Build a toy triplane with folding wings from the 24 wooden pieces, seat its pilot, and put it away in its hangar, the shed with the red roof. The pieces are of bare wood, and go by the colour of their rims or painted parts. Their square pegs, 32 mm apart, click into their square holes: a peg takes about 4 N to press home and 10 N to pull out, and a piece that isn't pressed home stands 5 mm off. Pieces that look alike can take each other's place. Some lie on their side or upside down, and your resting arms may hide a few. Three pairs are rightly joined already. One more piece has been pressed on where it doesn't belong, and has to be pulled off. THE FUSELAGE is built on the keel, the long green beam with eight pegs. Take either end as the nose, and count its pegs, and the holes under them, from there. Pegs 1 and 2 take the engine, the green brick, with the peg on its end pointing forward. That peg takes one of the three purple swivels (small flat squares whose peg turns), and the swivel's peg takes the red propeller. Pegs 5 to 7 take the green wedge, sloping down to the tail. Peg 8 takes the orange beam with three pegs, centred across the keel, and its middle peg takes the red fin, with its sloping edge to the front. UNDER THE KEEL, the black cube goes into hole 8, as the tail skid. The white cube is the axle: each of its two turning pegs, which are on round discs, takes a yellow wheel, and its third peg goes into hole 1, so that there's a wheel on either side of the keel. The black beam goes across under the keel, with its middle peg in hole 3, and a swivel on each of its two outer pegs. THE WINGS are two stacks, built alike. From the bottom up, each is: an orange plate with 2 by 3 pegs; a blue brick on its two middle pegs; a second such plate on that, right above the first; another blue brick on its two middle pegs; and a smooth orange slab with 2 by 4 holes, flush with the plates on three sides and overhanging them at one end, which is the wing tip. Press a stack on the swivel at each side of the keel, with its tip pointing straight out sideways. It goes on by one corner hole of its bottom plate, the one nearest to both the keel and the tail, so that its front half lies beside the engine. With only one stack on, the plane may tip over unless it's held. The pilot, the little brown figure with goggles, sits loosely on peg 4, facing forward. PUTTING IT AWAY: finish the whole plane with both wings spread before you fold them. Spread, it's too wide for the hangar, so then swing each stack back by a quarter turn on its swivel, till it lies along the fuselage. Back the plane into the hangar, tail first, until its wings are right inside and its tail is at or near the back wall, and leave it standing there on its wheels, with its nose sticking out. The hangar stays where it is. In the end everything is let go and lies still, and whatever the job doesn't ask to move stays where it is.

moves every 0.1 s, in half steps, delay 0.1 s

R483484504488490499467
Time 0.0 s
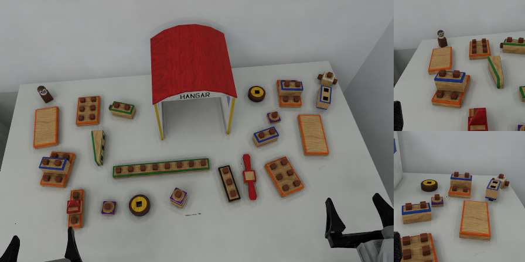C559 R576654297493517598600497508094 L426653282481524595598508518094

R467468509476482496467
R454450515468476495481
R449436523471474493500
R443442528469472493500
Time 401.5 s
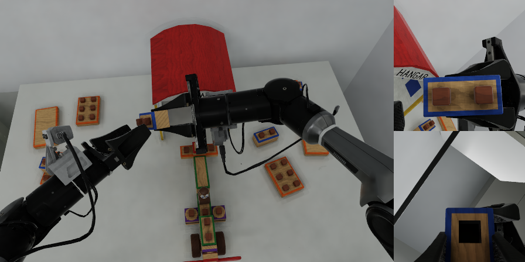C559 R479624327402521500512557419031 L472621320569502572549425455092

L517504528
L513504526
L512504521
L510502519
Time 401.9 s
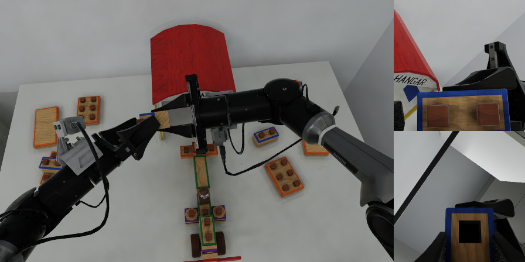C559 R479624327402521500512557419031 L475621324569502573549425456092

L507502513
L507500513
L509500513
L511500513
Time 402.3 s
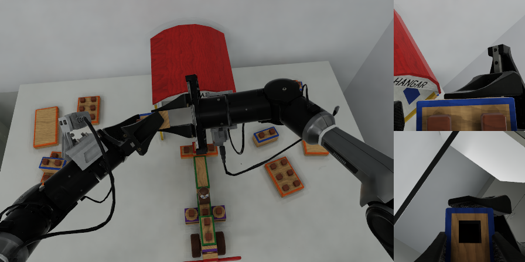C559 R479624327402521500512557418031 L477621326568503573550425456092

L507500509
L504500504
hold
hold
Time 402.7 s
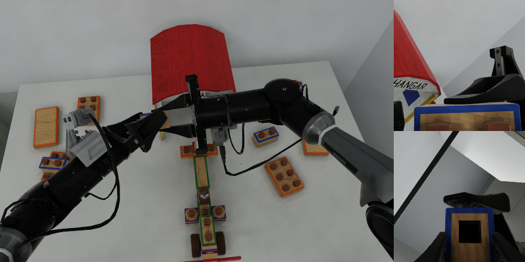C559 R479624327402521500512557418031 L478622327568503573550425457092

hold
L500500500502500500460
L500500500500500500460
L500500500500500500460
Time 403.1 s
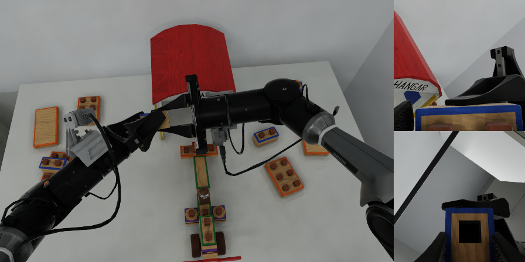C559 R479624327402521500512557419031 L477622328568503574550426456071

L502498498500502500460
L502498498500502500460
L502498498500502498460
hold
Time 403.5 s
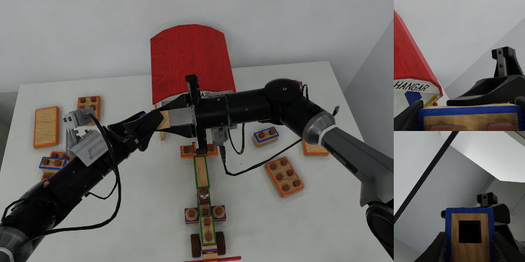C559 R479624327402521500512557419031 L477622328568503574551426456063

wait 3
R500500502498500500514
R500500502500500500514
R500498500500500500512
hold
L496502502
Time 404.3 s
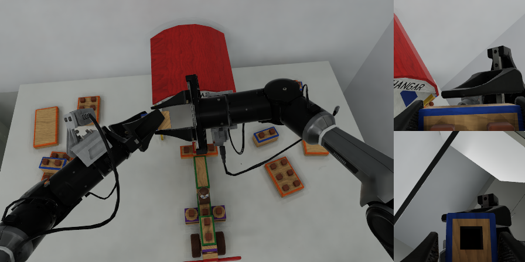C559 R479624327402521500512557418044 L478621327569502573549425456063

L496502502
L496502502
L498502502
R528488501 L488502521501490506490
R554478500 L478504540503484510490
R552480499 L478504538503486510490
R552468499 L476504540501486510490
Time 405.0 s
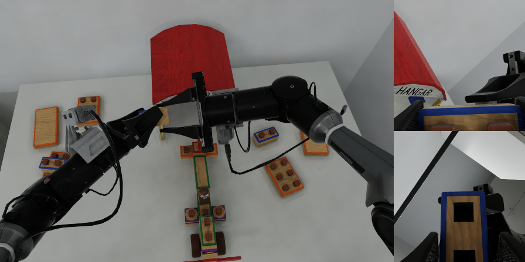C559 R483621327402520500512557418044 L476622330566503575553427457063

R551454497 L474502541501484510490
R545458497 L474500537501484508490
R528470501 L465502549503480512490
R512486501 L455504562502476516490
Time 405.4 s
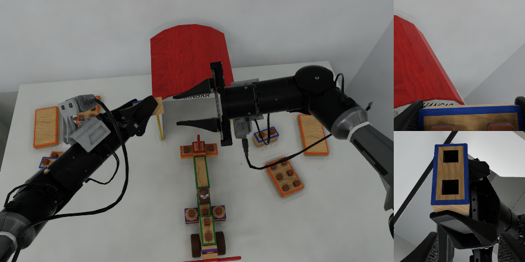C559 R490615327402520500512556418044 L473623336560506580560430460063

R506496501 L451506569502474518490
R504498502 L444508571502472520490
R504498502 L443508568502472522490
R504498502 L443506564500474522490
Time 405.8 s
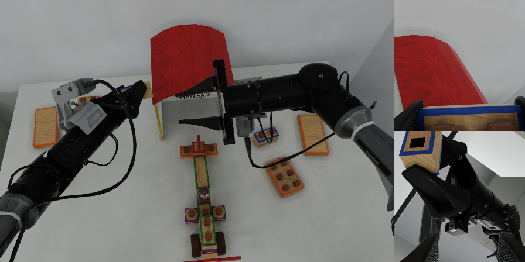C559 R490614327402520500512556418044 L466625347548512587571437469063

R504498502 L441506562498474522490
L439508562497474524490
L442506556497476524490
L440508554496476524490
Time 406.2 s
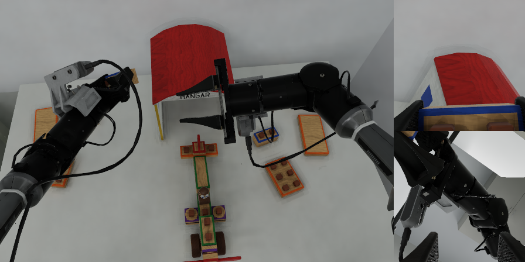C559 R491614327402520501511556418044 L456629359533519592582445482063

L436510552493476525490
L441508548494478523490
L439510544491480525490
L437510544489482527490
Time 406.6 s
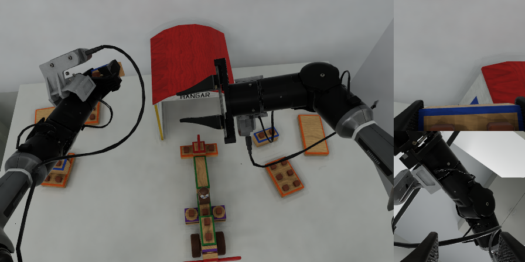C559 R491614327402520501511556418044 L446634368518529594589455497063

L442506538491484525490
L442510536487484525490
L440514534485484527490
L447510529485488525490
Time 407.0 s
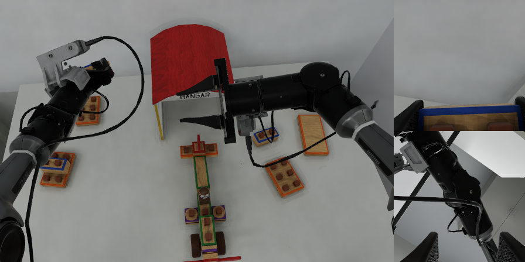C559 R491614327402520501511556418044 L437642375505540592593466510063

L445514524483490524490
L443518524479490524490
L452510519482492522490
L452516515478496522490
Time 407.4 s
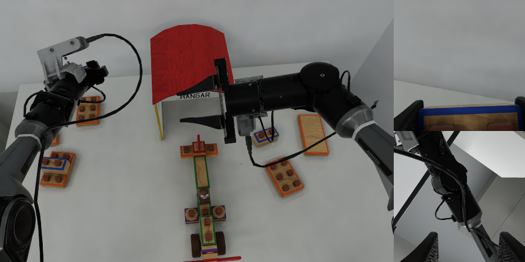C559 R491614327402520501511556418044 L428651380494552585595477521063

L452522513474500521490
L461510510480502520490
L465516504474504517490
L468520503472506517490
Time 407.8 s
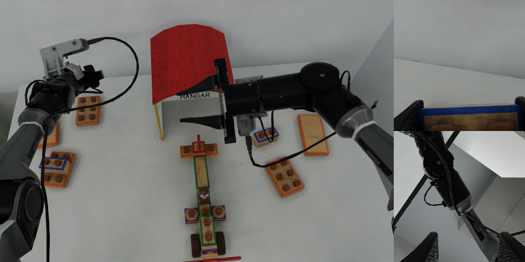C559 R491614327402520501511556418044 L422661383489565575596488525063

L474504501478508514490
L478506496479510512490
L483502494479512510490
L485498494481512510490
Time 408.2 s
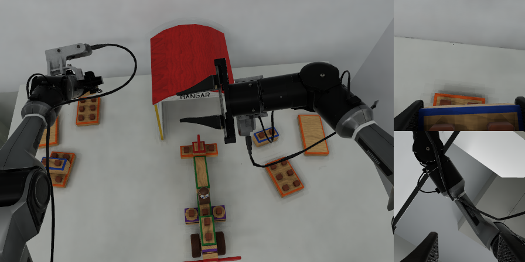C559 R491614327402520501511556418044 L419670384489576564597495522063

L487486493487510509490
L489480491489510507490
L491476491491510507490
L493474491493510507490
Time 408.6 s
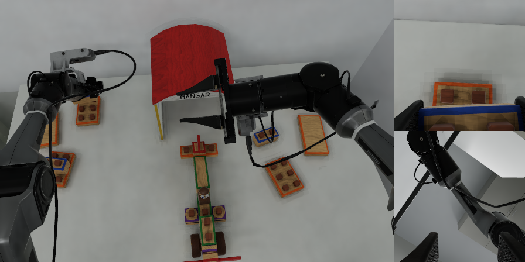C559 R491614327402520501511556418044 L418677383492583556598498518063

L493474491493510505490
L493472491493508505490
L491470489493508505490
L491470489493508505490
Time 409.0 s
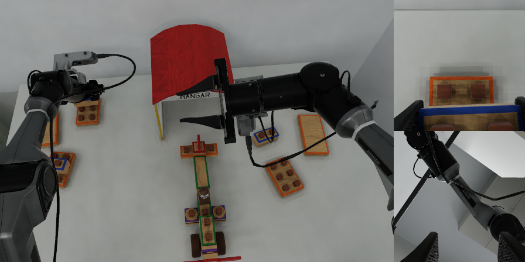C559 R491614327402520501511556418044 L419680383495586551599498513063

L491466491495508506490
L491460491499504506490
L493454491501502506490
L493452491504502504490
